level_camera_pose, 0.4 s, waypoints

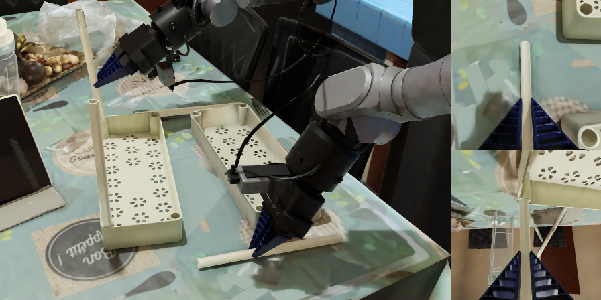R -243 522 1028, -75 58 -33, 41 1 -91, 14. L 63 638 679, -53 84 -15, -27 0 96, 14. Camera 655, 1 55 84, 100 -3 0
R439630507425558467541501409014 L516660420447584485473500596014

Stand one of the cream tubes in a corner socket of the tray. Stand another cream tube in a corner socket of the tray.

R442636508424555466541500409000 L516659420448584484472500596000
